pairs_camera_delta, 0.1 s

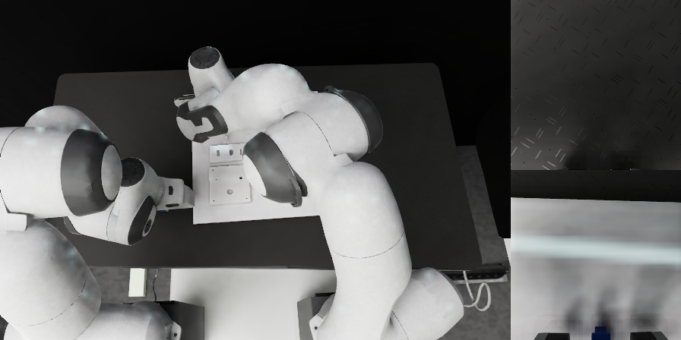R -112 -156 1159, 1 35 94, 99 -10 3, 30. L -258 104 1080, 1 35 94, 100 -8 1, 12. Camera 1057, -1 -35 -94

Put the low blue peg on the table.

R: position x=+0 y=+0 z=+0 grip=-1 | L: position x=+0 y=+0 z=-4 rotation rx=+0.1 ry=+0.1 rz=+0.2 grip=-12
